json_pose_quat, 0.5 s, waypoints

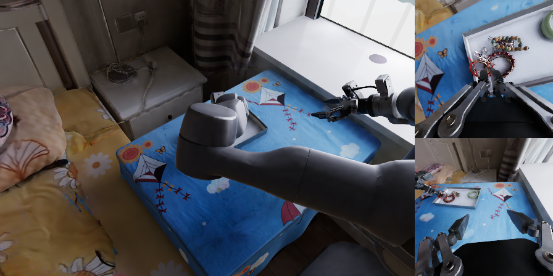R 416 -202 179, 81 15 -57, 18 -98 0, 88. L 622 136 51, 44 -4 -89, -36 -92 -14, 8. Camera 48 581 904, 52 -41 -75, -62 -78 0
{"right": {"position": [0.416, -0.202, 0.179], "rotation": [0.043, -0.883, -0.077, -0.462], "gripper": 0.088}, "left": {"position": [0.622, 0.136, 0.051], "rotation": [0.027, -0.953, 0.196, -0.228], "gripper": 0.008}}

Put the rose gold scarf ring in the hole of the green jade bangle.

{"left": {"position": [0.615, 0.136, 0.081], "rotation": [0.028, -0.953, 0.196, -0.228], "gripper": 0.000}}
